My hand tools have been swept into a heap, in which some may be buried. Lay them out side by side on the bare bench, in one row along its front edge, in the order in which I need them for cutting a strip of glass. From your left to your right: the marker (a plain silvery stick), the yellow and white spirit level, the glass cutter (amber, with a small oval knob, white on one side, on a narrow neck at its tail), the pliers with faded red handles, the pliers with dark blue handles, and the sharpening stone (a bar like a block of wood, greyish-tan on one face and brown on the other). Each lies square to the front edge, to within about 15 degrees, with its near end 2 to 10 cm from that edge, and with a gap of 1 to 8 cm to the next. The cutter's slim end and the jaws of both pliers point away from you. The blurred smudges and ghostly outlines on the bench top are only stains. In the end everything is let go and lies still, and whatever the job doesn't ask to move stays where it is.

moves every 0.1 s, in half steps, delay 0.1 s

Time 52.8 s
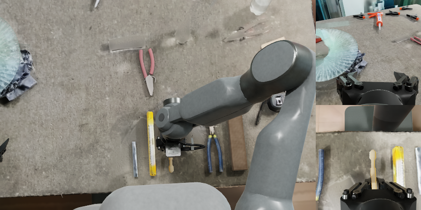C577 R512828282497599485400496493015e568679309 L378776290532561573592497462089e410754168

R500518498e506526501
R500510500500500500514e508520499
R498504498498502500513
R498502500500500500511
hold
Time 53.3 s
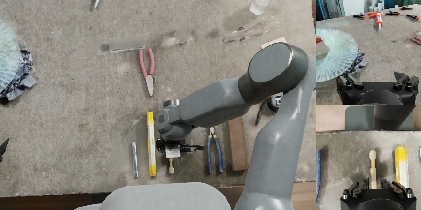C577 R512831282498599485400497493026e568684309 L378776290532561573592497462089e410754168

hold
R500502496
hold
R500484498
R500466498
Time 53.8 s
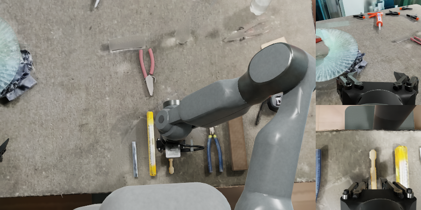C577 R512830281498599484400497493027e568682309 L378776290532561573592497462089e410754168

R498448504500502500540
R497440506500502500540
R499438508502500500529
R499436508502500500509
R499460506
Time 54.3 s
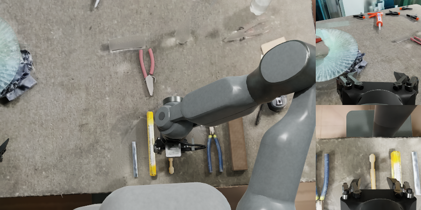C577 R512817280498599484400497494066e571675307 L378776290532561573592497462089e410754168

R497486508
hold
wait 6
R494500513502498502500e500502500
R475506544506494505500e498514504
R450514587511492507500e493530509
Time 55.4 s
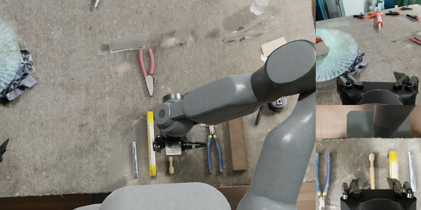C577 R511815283497599485400496492066e572673306 L378776290532561573592497462089e410754168

R430518623515490510500e487548513
R419518650519490510500e484558514
R421514668523492509500e483568512
R430512675523494507500e481574510
R449508673520498504500e481574508
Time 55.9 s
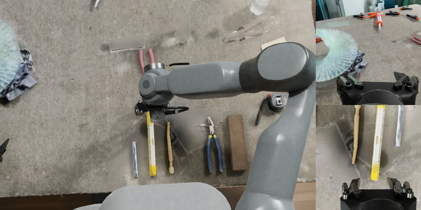C577 R493818324491600504402492480066e569686309 L378776290532561573592497462089e410754168

R472508666518504500500e481572504
R494510646516506498500e484568500
R507512616510506497500e486560498
R515514582506506497500e490546497
R511510547504506496500e492530499
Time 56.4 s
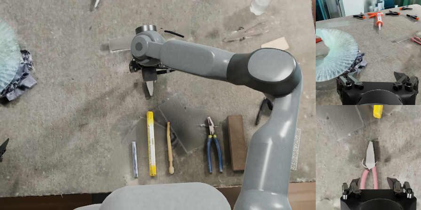C577 R491819357493598516402496481066e566699310 L378776290532561573592497462089e410754168

R505508513e496514500
R498506498
R498504498
R498504498
R498504496
R500504496
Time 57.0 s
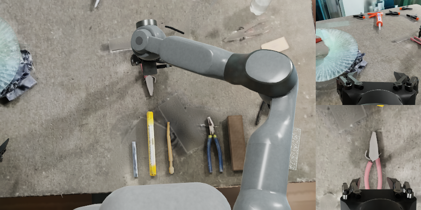C577 R492819361495598518401498484066e565702309 L378776290532561573592497462089e410754168

hold
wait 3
R500530504
R499558508
R502556502
R500534500
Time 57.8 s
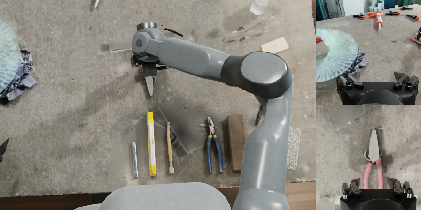C577 R492826362494598518401497483066e563705309 L378776290532561573592497462089e410754168

R498518504
R500514504
R500514502
R500508500498500500460
R500504500498500500460
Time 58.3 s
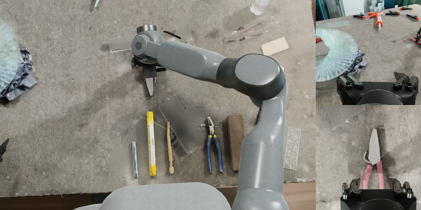C577 R492831362494598517401497483061e561708309 L378776290532561573592497462089e410754168

R500500502500500500460
R500500502500500500460
R500500502500500500460
R500500502500500500460
R500458502
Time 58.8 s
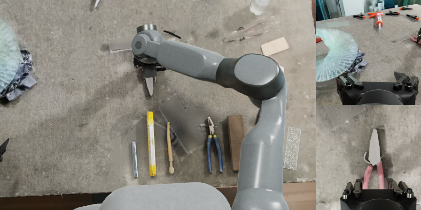C577 R492831362495598517401497483050e561708309 L378776290532561573592497462089e410754168

R500416500
R495426510
R496462516
R502494504
R500496502
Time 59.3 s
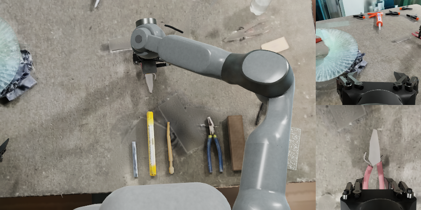C577 R492821362495598517401497483050e564703310 L378776290532561573592497462089e410754168

R500496502
R500496502
R500496502
R500496502
R500496502
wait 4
R496500498e502500500
R489502489497502506490e504500498
R477504475493504511490e506502499
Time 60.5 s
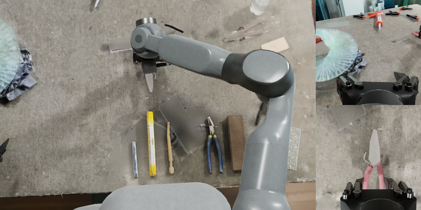C577 R492821362494598516401497483050e564703309 L378776290532561573592497462089e410754168

R468504464488506515490e508504499
R456504457486508519490e508504497
R444502445483510524490e510506497
R435498436479512530490e515508496
R427490432476516532490e517510494
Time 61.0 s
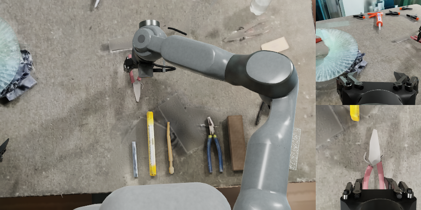C577 R480821351477597505403478492050e566703309 L378776290532561573592497462089e410754168

R421478433474518535490e519510494
R413466430472520539490e521510492
R412456438471524541490e523510492
R410442444469528543490e523510490
R411430454467532543490e525512491
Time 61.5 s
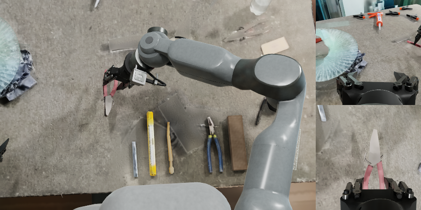C577 R457812334445583491417447519050e571705307 L378776290532561573592497462089e410754168

R417418469467534543490e525512489
R423410483467538545490e527512489
R435406503465542544490e530512487
R450406519463546542490e530512485
R466408538462548538490e530512485
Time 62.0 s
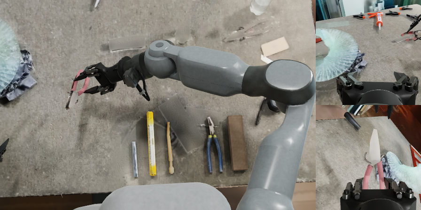C577 R435788330414551495457434561050e578707305 L378776290532561573592497462089e410754168

R482416550462550536490e530512485
R501426566462554534490e532510483
R520446573458556530490e532510481
R540466579457556525490e532510481
R556486579457556521490e532510481
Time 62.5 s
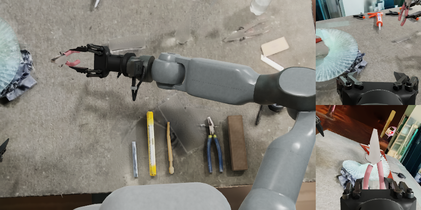C577 R433768348408527527514457589050e585709301 L378776290532561573592497462089e410754168

R570508574458558515490e532510479
R584530562456556511490e530510479
R592548544453554507490e530508479
R601566529453552503490e531508477
R604576507454548499490e531508477
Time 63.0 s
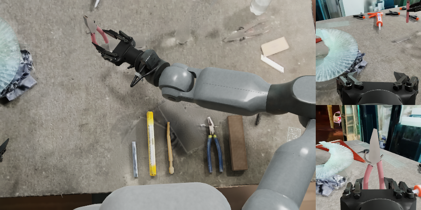C577 R456775367431539561566500575050e593711296 L378776290532561573592497462089e410754168

R608592484451546493490e529506477
R607594462451544491490e529506477
R603592441453538489490e527506477
R599592420453534487490e527504477
R597586406453530485490e527504477
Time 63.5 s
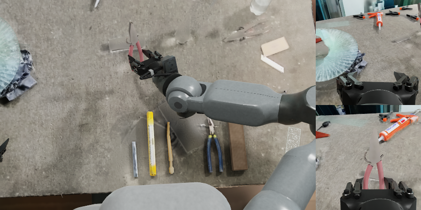C577 R481797359458569559589517542050e599712291 L378776290532561573592497462089e410754168

R590576391454524483490e525504479
R585564383454522481490e523502478
R578554376456518481490e520502480
R568542373458512483490e520502480
R566532373460510483490e521502478
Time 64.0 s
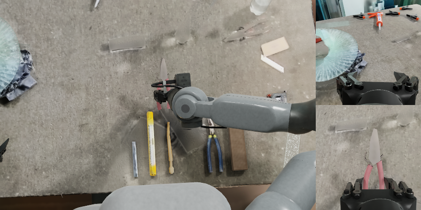C577 R504815329482594531598513516051e605713286 L378776290532561573592497462089e410754168

R560520378464508484490e518502480
R553512381465506486490e516502482
R547506386467502486490e516500484
R545500398469502489490e514500485
R536494409473500491490e511500487
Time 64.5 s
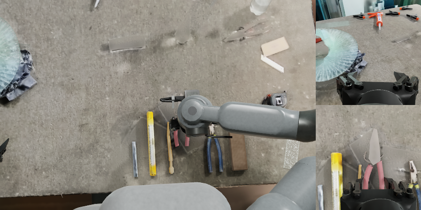C577 R518819299497600500600503507051e609713282 L378776290532561573592497462089e410754168

R535492423479500490490e509502489
R525492434483498492490e507502491
R520494446485498494490e507502493
R516496462488498497490e505502494
R509498477492500497490e502502496
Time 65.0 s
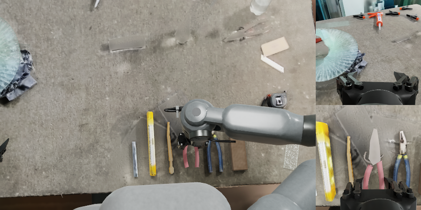C577 R525816283503598483600498507051e611712280 L378776290532561573592497462089e410754168

R506500487e500502498
R501502492
R501504494
R501504494
R501504494
R501502494
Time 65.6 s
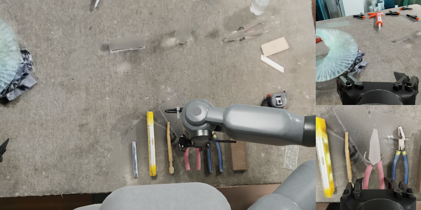C577 R526816281504598481600497507051e611712279 L378776290532561573592497462089e410754168

R500502496
hold
hold
hold
hold
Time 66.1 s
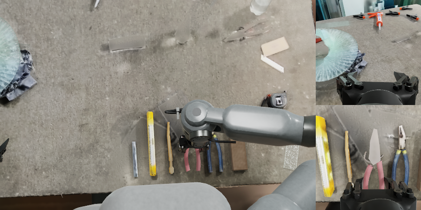C577 R526816280504598480600497507051e611713279 L378776290532561573592497462089e410754168

R502530498
R502556498
R503562490
R501542492
R501528494
R498522500
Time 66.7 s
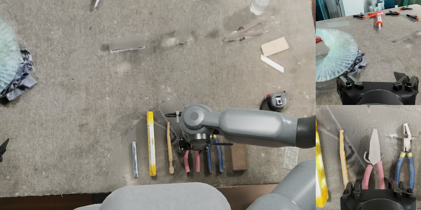C577 R527827280505598481600497507051e609717280 L378776290532561573592497462089e410754168

R498518498e493498507
R498514500e495496508
R500506504502498500514
R499502506502500500513
R500500502500500500511
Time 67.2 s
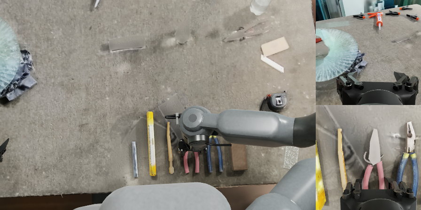C577 R527831279505598481600497508055e608717281 L378776290532561573592497462089e410754168

hold
hold
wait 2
R500486502
R500474500
R500468502502500500527
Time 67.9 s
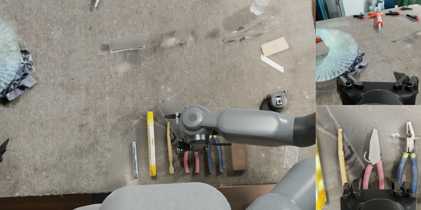C577 R527829279505598480600497508062e608717281 L378776290532561573592497462089e410754168

R500472504502500500527
R500484502500500500518
R500494502500500500505
hold
hold
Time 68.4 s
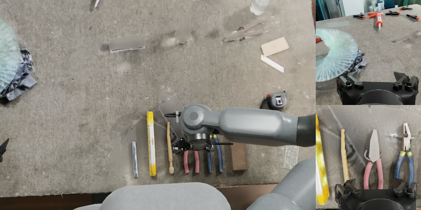C577 R527825279505598480600497508088e609714281 L378776290532561573592497462089e410754168

hold
R496452504500490502500e506480503
R494366503500472502500e509446509
R493346509504466502500e509438511
R492414515508482503500e505464507
R497478508
hold
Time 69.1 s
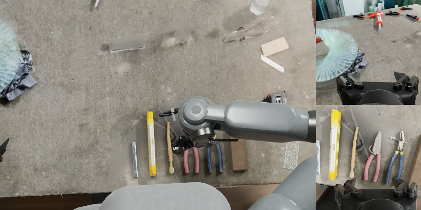C577 R526803279507598482597497525088e611706282 L378776290532561573592497462089e410754168

hold
hold
hold
hold
hold
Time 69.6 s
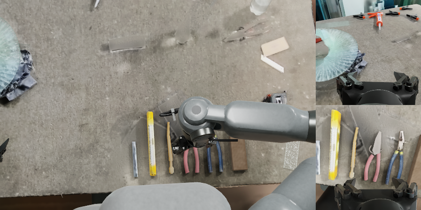C577 R526803279507598482597497525088e611706282 L378776290532561573592497462089e410754168

hold
hold
hold
hold
hold
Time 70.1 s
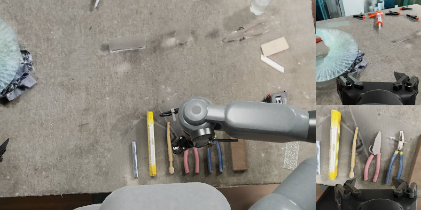C577 R526803279507598482597497525088e611706282 L378776290532561573592497462089e410754168

hold
hold
hold
hold
hold
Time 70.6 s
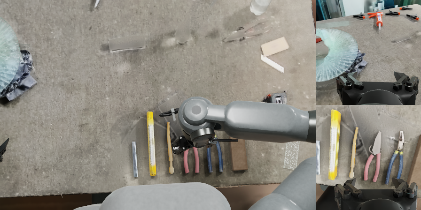C577 R526803279507598482597497525088e611706282 L378776290532561573592497462089e410754168

done
